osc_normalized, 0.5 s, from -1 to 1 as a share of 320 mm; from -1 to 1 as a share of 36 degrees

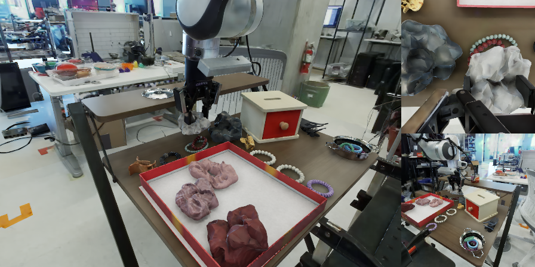R 746 72 78, 3 0 -100, -5 100 0, 58. Camera 278 428 336, 69 -55 -46, -61 -79 4

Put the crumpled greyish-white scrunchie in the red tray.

[-0.002, 0.001, -0.005, 0.004, 0.008, 0.000, 0.59]
